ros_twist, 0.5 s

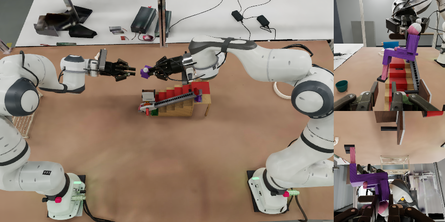R 487 63 342, -1 94 -34, -100 0 1, 20. L 551 164 263, -3 -98 -19, -100 3 2, 26. Camera -157 -10 1206, 44 0 -90, -2 -100 -1

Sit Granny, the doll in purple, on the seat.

right_twist: {linear: {x: -0.003, y: 0.029, z: -0.007}, angular: {x: 0.01, y: 0.03, z: 0.00}}
right_gripper: {position: 0.000}
left_twist: {linear: {x: 0.000, y: 0.001, z: 0.000}, angular: {x: 0.00, y: 0.00, z: 0.00}}
left_gripper: {position: 0.026}
